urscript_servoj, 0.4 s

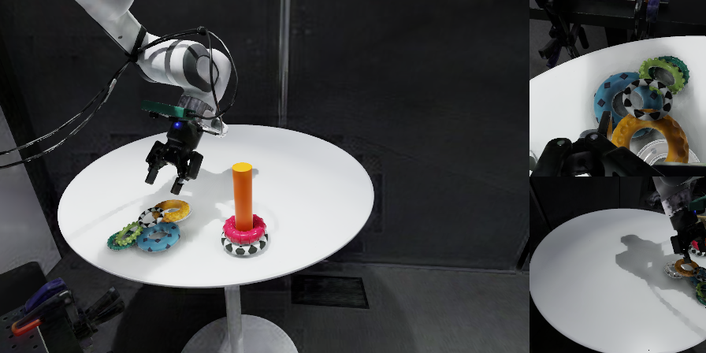R joints 13 34 4 -98 0 90 7, 449 133 102, -67 -16 -73, -19 98 -4, 87. Camera 179 -485 480, 61 63 -48, 72 -70 0
servoj([0.2206, 0.6018, 0.0613, -1.7044, 0.0077, 1.5726, 0.1162])
rq_move(3)

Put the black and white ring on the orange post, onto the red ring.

servoj([0.2116, 0.5616, 0.0635, -1.9153, 0.0084, 1.7622, 0.1011])
rq_move(35)
